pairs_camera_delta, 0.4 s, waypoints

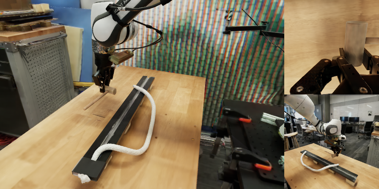R -166 -25 823, -7 88 47, -38 41 -83, 29. Camera 447, 4 -88 -46

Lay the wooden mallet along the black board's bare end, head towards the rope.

position x=+48 y=-44 z=-12 rotation rx=-3.0 ry=+34.8 rz=+16.4 grip=-29
